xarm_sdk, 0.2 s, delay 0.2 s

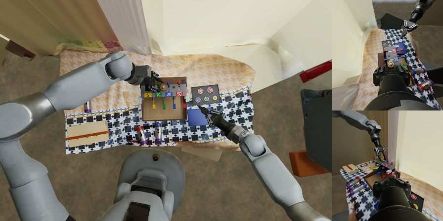R 506 -176 187, 49 80 -34, 85 -53 0, 0. L 570 16 196, 6 -53 -85, -100 -9 -2, 39. Camera 364 -40 1082, 10 2 -99, 18 -98 0
right.set_servo_cartesian([506.1, -176.3, 186.6, -179.5, -70.2, 57.8])
right.set_gripper_position(0)
left.set_servo_cartesian([570.1, 16.1, 195.6, -178.9, -31.9, -85.7])
left.set_gripper_position(328)

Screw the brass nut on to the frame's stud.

right.set_servo_cartesian([506.1, -176.3, 186.6, -179.2, -70.1, 57.5])
left.set_servo_cartesian([566.5, 13.1, 197.2, -178.8, -32.0, -81.0])
left.set_gripper_position(326)
